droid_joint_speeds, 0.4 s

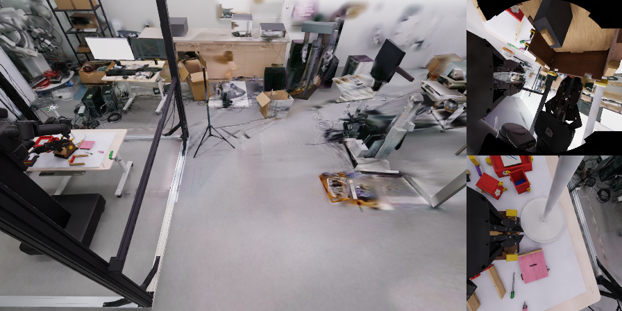R joints -58 -23 81 -83 -133 8 -77, 472 -45 122, 21 -6 -98, -31 -95 -1, 7. L joints -70 16 -135 -107 -161 -31 -60, 355 -125 171, 64 -75 -16, 36 11 93, 24. Camera -1253 -1711 1713, 67 -1 -74, -2 -100 0

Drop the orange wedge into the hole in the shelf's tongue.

[-0.07, 0.01, 0.14, 0.03, -0.06, -0.07, 0.08, 1.00, 0.00, 0.00, 0.00, 0.00, 0.00, 0.00, 0.00, 0.78]
